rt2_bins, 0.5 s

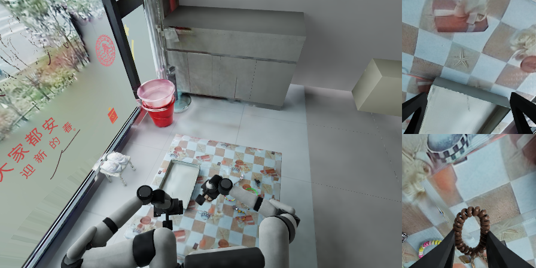R 413 -26 64, -3 0 -100, 74 67 -2, 32. L 309 196 148, 2 4 -100, -2 100 4, 90. Camera -87 42 1148, 67 -3 -74, -9 -100 -3

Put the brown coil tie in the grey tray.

0 141 184 128 126 128 119 255 128 128 128 128 128 128 2
